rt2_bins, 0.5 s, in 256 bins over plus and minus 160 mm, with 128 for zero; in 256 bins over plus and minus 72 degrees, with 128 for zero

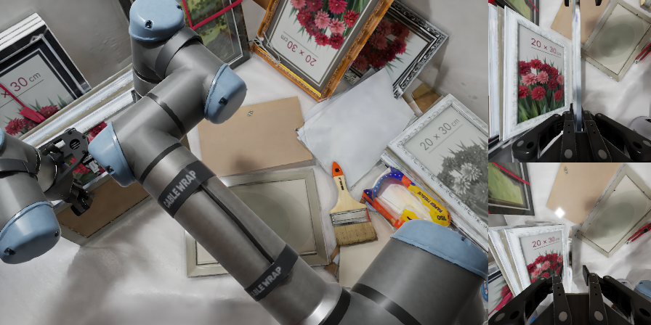R 526 301 274, -14 18 -97, -68 -73 -3, 44. L 397 433 230, 11 -7 -99, -68 -73 -2, 14. Camera 210 77 972, 38 5 -93, 13 -99 0

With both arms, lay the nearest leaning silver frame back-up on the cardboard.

0 129 129 112 128 128 128 254 128 128 128 128 128 128 255
